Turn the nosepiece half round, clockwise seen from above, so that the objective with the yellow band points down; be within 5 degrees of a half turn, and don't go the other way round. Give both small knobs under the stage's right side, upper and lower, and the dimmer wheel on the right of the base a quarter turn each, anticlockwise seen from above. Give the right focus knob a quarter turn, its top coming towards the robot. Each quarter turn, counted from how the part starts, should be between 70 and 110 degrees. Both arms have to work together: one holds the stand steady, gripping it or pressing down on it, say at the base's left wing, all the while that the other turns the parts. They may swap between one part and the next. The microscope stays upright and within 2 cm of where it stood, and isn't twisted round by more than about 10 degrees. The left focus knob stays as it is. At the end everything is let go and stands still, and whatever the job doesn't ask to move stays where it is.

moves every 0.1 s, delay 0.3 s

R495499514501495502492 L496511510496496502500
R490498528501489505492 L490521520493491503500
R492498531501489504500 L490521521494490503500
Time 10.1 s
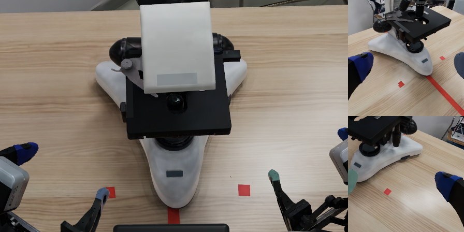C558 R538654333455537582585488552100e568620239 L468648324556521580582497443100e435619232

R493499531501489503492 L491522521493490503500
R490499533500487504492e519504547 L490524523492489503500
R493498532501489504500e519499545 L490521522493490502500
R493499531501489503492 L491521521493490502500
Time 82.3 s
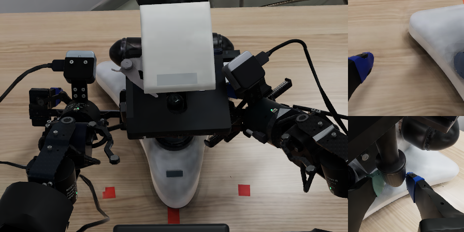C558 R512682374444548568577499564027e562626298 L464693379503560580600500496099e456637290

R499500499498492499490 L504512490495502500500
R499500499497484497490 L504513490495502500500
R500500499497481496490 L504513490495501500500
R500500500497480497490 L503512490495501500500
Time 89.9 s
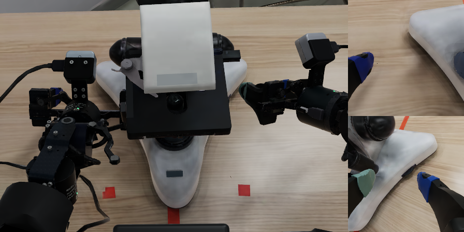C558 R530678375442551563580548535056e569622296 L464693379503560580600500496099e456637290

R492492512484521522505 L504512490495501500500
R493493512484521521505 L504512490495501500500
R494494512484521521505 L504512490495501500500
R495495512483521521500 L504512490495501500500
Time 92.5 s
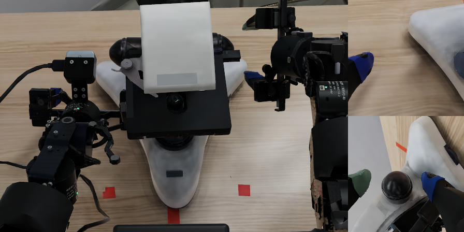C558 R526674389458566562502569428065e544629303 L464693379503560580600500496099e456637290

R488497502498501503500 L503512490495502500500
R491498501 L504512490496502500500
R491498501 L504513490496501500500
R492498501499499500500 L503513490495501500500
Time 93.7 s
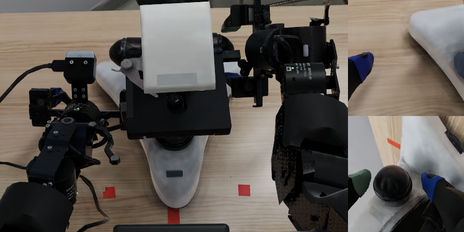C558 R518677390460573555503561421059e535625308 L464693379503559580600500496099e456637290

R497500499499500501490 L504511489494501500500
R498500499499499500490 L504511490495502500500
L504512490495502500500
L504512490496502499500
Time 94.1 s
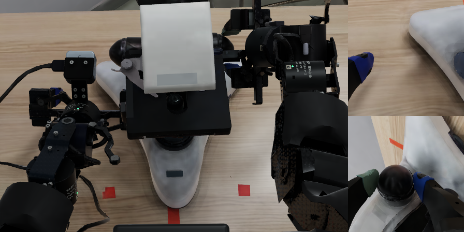C558 R519676391461573556503562421045e534624308 L464693379503560580600500497099e456637290

L504513490496502499500
L504513490495502500500
L503512490495501500500
L504511490495501500500
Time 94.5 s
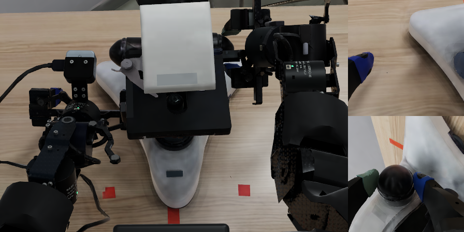C558 R519676391461573556503562421045e534624308 L464693379503560580600500496099e456637290

L504511490495501500500
L504511490495501500500
L504512490495501500500
L504512490495501500500
R499500500506500501490 L504513490495501500500
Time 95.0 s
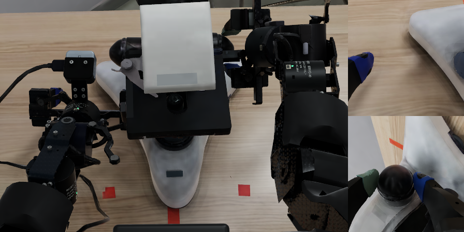C558 R519676391461573556503562421045e534625308 L464693379503560580600500496099e456637290

R499500500512500501490 L504513490495502500500
R499501499516500500490 L504512490495502500500
R498501499516500500490 L504511490495501500500
R498501499515499500490 L504511490495501500500
R498501499515499501490 L504512490495502500500
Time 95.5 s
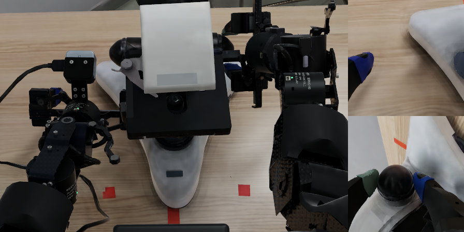C558 R519676391460567563503569428045e534627305 L464693379503560580600500496099e456637290

R499501499509500501520 L504512490495502500500
R499501498502500500520 L504513490495502500500
R500500500501500500513 L504513490495502500500
R503500501 L503513490495501500500
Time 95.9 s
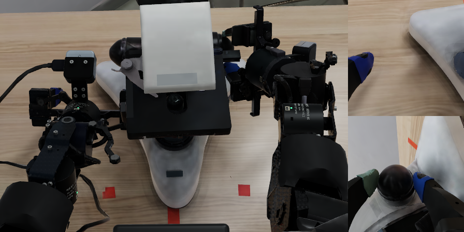C558 R518675392459552575502583444048e533631300 L464693379503560580600500497099e456637290

R503500501 L504512489495501500500
R504499501 L504511489495501500500
R503500501 L504511489495501500500
R502501500494501499500 L504512490495502500500
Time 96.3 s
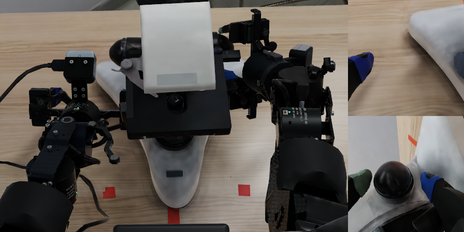C558 R517676391458551575502583444063e533632299 L464693379503560580600500496099e456637290

R502501500487500499500 L504512490496502500500
R501497502486500499500 L504512490496502500500
R502496503486500499500 L504512490495502500500
R501498501486500499500 L504512490495502500500
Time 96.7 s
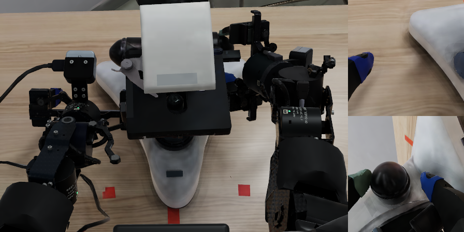C558 R517677390459556572501579439063e533631300 L464693379503560580600500497099e456637290

R501498501486500499500 L504512490495502500500
R501498502492499499470 L504512490495502500500
R501498502498499499470 L504512490495502500500
R502500500500500499483 L504512490495502500500
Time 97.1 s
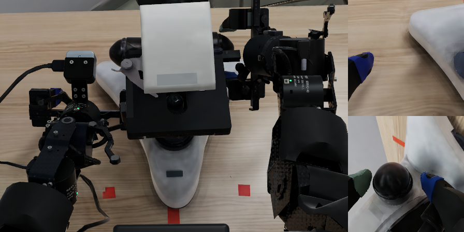C558 R517676390459570559502565424064e534627306 L464693379503560580600500497099e456637290

R502501500500500499487 L504512490495502500500
R502501499499500499487 L504512490495502500500
R502501500500500499487 L504512490495502500500
R502500500506500499490 L504512490495502500500
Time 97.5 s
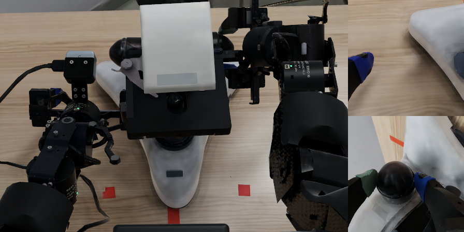C558 R517676391459572556502562421048e534625308 L464693379503560580600500497099e456637290

R501500500512500500490 L504512490495502500500
R501501499515500500490 L504512490495501500500
R501502499515500500490 L504512490495502500500
R501502499514500499490 L504512490495502500500
R501502499514501499490 L504512490495502500500
R501502498508501499517 L504512490495502500500
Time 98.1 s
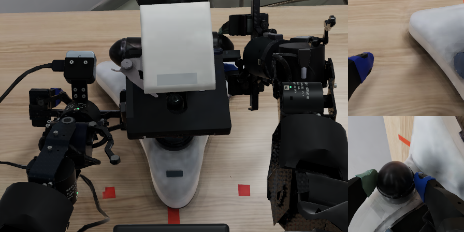C558 R517675391458562567502574433048e533629303 L464693379503560580600500497099e456637290

R501503498502501500517 L504512490495502500500
R500501499500500501512 L503512490495502500500
L504512490495502500500
L504512490495502500500
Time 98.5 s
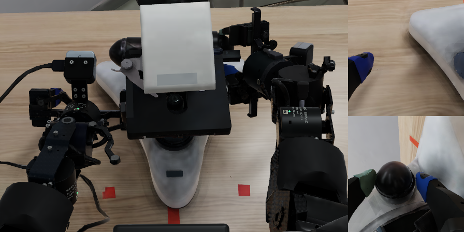C558 R517675391459551575503583445057e533632299 L464693379503560580600500497099e456637290

L504512490495502500500
L504513490495502500500
R500500500494500500500 L504513490495502500500
R500501500488500500500 L504512490495501500500
R500497502486500500500 L504511490495501500500
R500497502486500499500 L504511490495501500500
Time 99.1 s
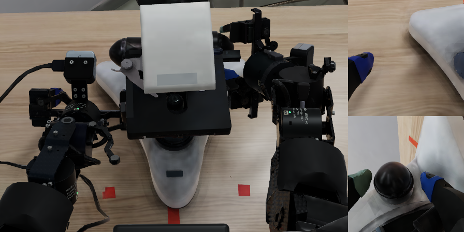C558 R518676391459553574502582443063e533631300 L464693379503560580600500496099e456637290

R500498502486500499500 L504511490495501500500
R499498502486499500500 L504512490495502500500
R500498502492499499470 L504513490495502500500
R500498501498500499470 L504513490496502500500
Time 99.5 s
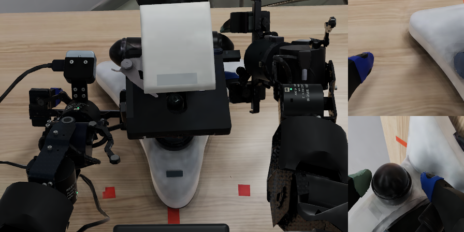C558 R518676390459567562502569428063e533628304 L464693379503560580600500497099e456637290

R499501499499500500483 L503513490495501500500
R500501499499500500488 L504512490495501500500
R500501499500500500488 L504511490495501500500
R500502499499500500488 L504510490495501500500
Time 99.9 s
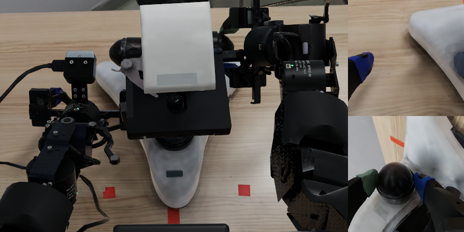C558 R518675391459572556503562422047e534624308 L464693379503560580600500496099e456637290

R500501499506500500490 L504510490495501500500
R500501500512500500490 L504511490495502500500
R500502499515500499490 L504512490496502500500
R500501499515500499490 L504512490496502500500
R500502499515500499490 L504513490496502500500
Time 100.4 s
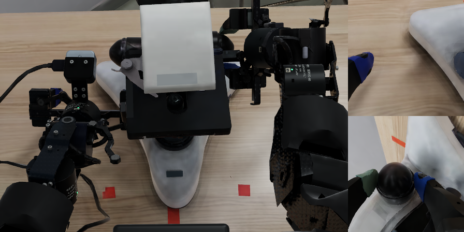C558 R518675391459571558503564423047e534625308 L464693379503560580600500497099e456637290

R500502499514500500490 L504512490495502500500
R500502498508500500518 L504511490495501500500
R500502498502501499518 L504511490495501500500
R500501500501501500512 L504512490495502500500
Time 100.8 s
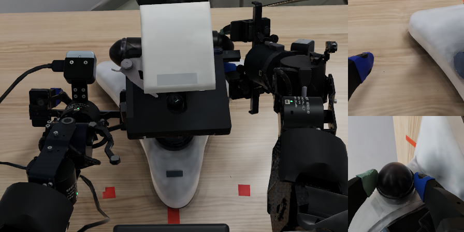C558 R518675392458554573502581441047e533631301 L464693379503560580600500496099e456637290

R499498501 L504512490495502500500
R499498501 L503513490495502500500
R499498501 L504514490495502500500
R499498501 L504513490495501500500
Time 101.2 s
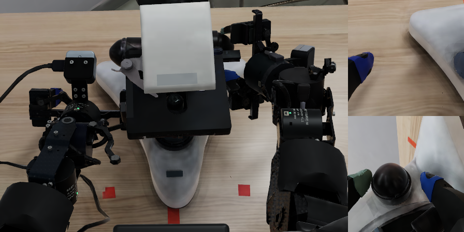C558 R518676391459552575502583444063e533632299 L464693379503560580600500497099e456637290

R499499500494500500500 L503512490495501500500
R499500500487500500500 L504512489495501500500
R500498502485499499500 L504512489495501500500
R500497502486499500500 L504512490495501500500
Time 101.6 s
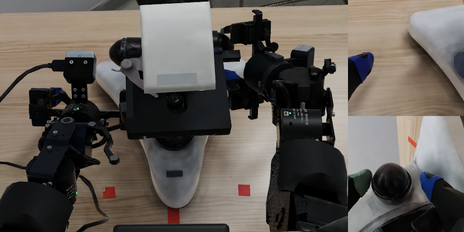C558 R518676391459552575502582443063e533631300 L464693380503559580600500496099e456637290

R501498501486500500500 L504513489495501500500
R502499501486500499500 L504513489495501500500
R501498502492499499470 L504513489495501500500
R502498502498500499470 L504514489495501500500
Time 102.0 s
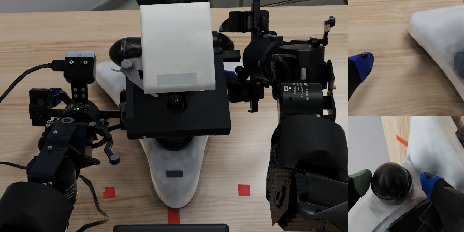C558 R517676391459567562502569428063e533628304 L464693379503560580600500496099e456637290

R503501499499500499484 L504514490495501500500
R502502499499500499488 L504513489495501500500
R502502498499500499488 L504512489494501500500
R502501499499500499488 L504512489494501500500
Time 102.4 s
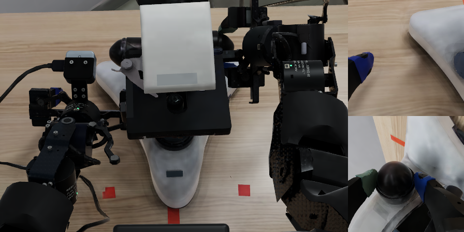C558 R517675391459572556502562422047e534624308 L464693380503559581600500496099e456637290

R502502499505500499490 L504512489495502500500
R502502499512500499490 L504513489495502500500
R502502499515500500490 L504514489495502500500
R502502498515500500490 L504514489495502500500
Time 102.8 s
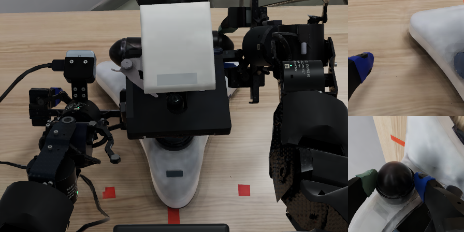C558 R517675391459572556502562422047e534624308 L464693380503560580600500497099e456637290

R502502499515501499490 L504514489495502500500
R501503498514501499490 L504513489494502500500
R501503498508501499518 L504512489494501500500
R502503498502501499518 L504512489494501500500
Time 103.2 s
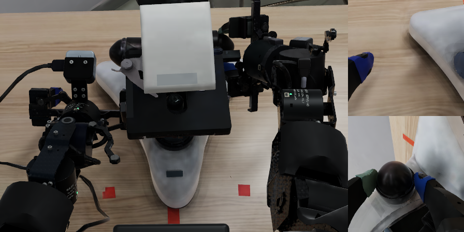C558 R517675392458560568502576435047e533629302 L464693380503559580600500497099e456637290

R501502499500500500512 L504512489495502500500
L504513489495502500500
R501497502 L504513489495502500500
R501498501 L504514489495502500500
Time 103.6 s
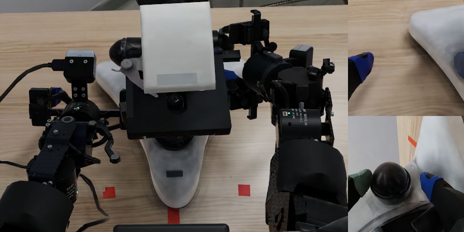C558 R517676391459551575503583445063e533632299 L464693380503560580600500497099e456637291

R500498501 L504514489495502500500
R500499501494500500500 L504514489495502500500
R500500500488500500500 L504513489495501500500
R500498501485500500500 L504512489495501500500
R500498501485500500500 L504511489495501500500
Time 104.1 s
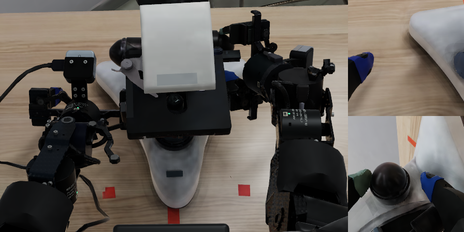C558 R517676391459553575502582443064e533631299 L464693380503559580600500496099e456637291

R500497502486500500500 L504511489495501500500
R499499501486499499500 L504512489495502500500
R499499501492499499470 L504513490495502500500
R500498501498499500470 L504513490495502500500
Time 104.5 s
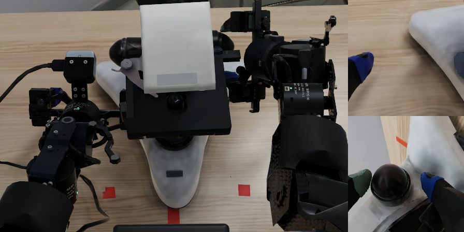C558 R518676391460567562502569427064e533628304 L464693379503560580600500497099e456637290

R501501499499500500483 L504513490495502500500
R501502499499500499488 L504512490495502500500
R501502499499500499488 L504511489495502500500
R501503498499500499488 L504511489495501500500
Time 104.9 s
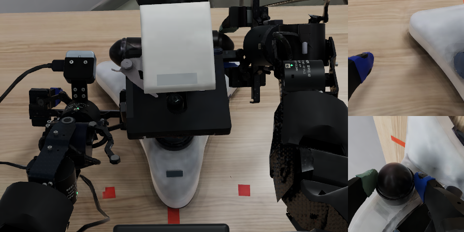C558 R517675391459572556502562422047e534624308 L464693379503560580600500497099e456637290

R500502499506500499490 L504512490495501500500
R500501499512500500490 L504512490495502500500
R500503498514500500490 L504512490495502500500
R501502499515500500490 L504512490495502500500
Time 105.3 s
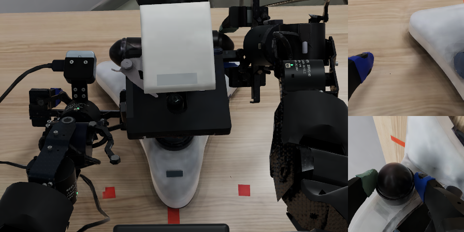C558 R517675391459572556502562422047e534624308 L464693379503560580600500497099e456637290

R500502499515500499490 L504512490495502500500
R500503498515501499490 L504512490495502500500
R501503498508501499518 L504511490495502500500
R501504498501501499518 L504511490495502500500
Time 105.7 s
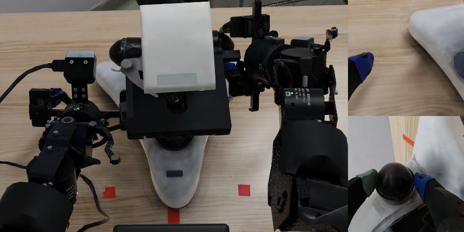C558 R517675392458558570502578437047e534630302 L464693379503560580600500497099e456637290

R500502499500501500512 L504511490495502500500
L504512490496502500500
L504512490496502500500
R499498501 L504513490496502500500
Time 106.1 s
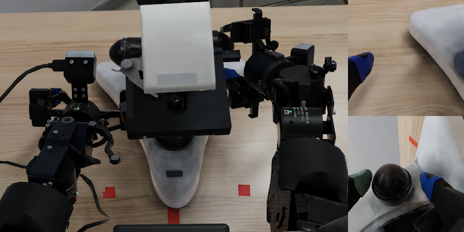C558 R518675391459551575503583445063e533632299 L464693379503560580600500497099e456637290

L504512490495501500500
L504512490495501500500
L503512490495501500500
L504512490495501500500
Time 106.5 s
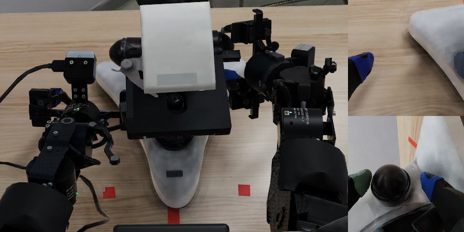C558 R518676391459551575502583445063e533632299 L464693379503560580600500496099e456637290

L504512490495501500500
L504512490495501500500
L504512490495501500500
L503512490495501500500
L504512490495501500500
R509499498498499500500 L501508487495501500500
R517498497497498501500 L498505483495501500500
R526497496497498501509 L490502479494502500500
R528496495496499501509 L483498479494502499500
R529491490498500500513 L479491477497501500500
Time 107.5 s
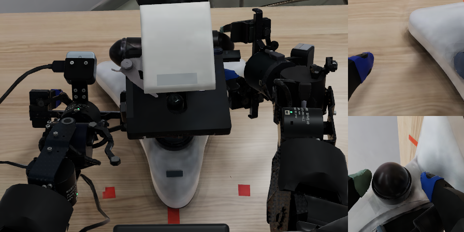C558 R519675391458552574502583444063e534632299 L464693378503561579600499496099e455638289

R530487486500500500509 L479483477
R529489484500500500505 L483484477
R524491487500501499510 L485487480
R517492490500500499509e501503494 L489488485
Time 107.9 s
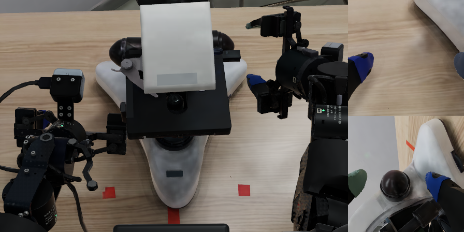C558 R527673389456554572503581441076e539632298 L460694368506569572600499493100e450640281

R513494492500500500505e500502497 L490489489
R511495494 L491490491
R507497494 L492491494
R508498496 L494492496
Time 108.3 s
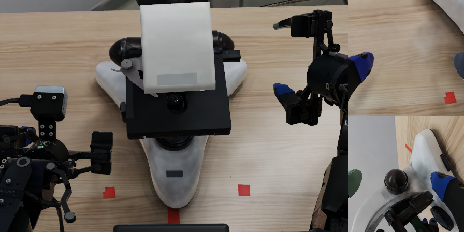C558 R538669383456554572504581441089e542635294 L455691358507569573600499492100e445640269

R508497497 L494492497
R507498496 L493492497
R507498496 L493492497
R507498496 L494493497
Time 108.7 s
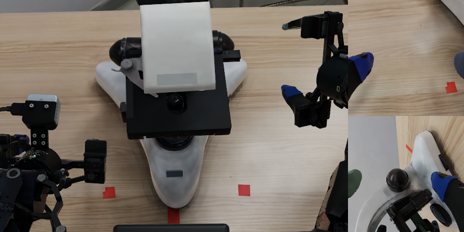C558 R540668382456554572503581441089e543635292 L454689354507568573600499492100e443639265

R506498498 L496494499
R503499499 L497494502
L497494503
L497494504
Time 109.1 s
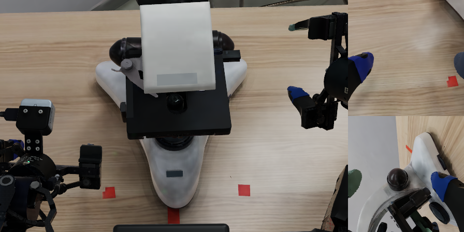C558 R542667380456554572503581441089e544636292 L452689351507568573600499492100e442638263

L497495504
L497495503
L498495503
L499497502
hold
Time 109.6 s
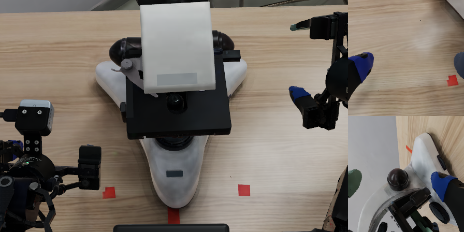C558 R542667380456554572503581441089e544636291 L452688351506568573600499492100e442638262

hold
hold
hold
hold
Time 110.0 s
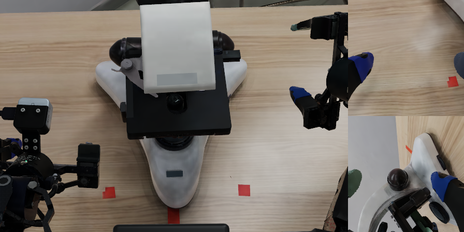C558 R543667380456554572503581441089e544636291 L452687351506568573600499493100e442638262

hold
hold
hold
hold
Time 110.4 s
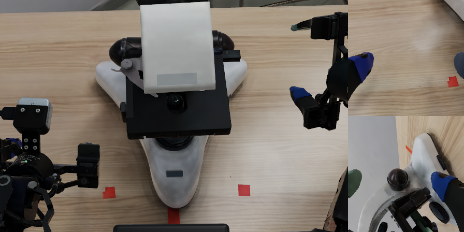C558 R543667380456554572503581441089e544636291 L452687351506568573600499493100e442638262

hold
hold
hold
